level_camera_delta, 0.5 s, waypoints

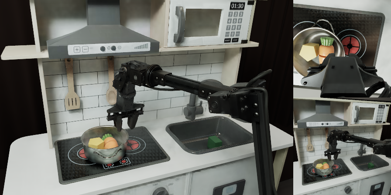R -49 319 595, -9 98 16, 89 1 46, 25. Camera 456, 1 37 93, 100 -3 0

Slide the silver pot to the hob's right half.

R500528500499500499497
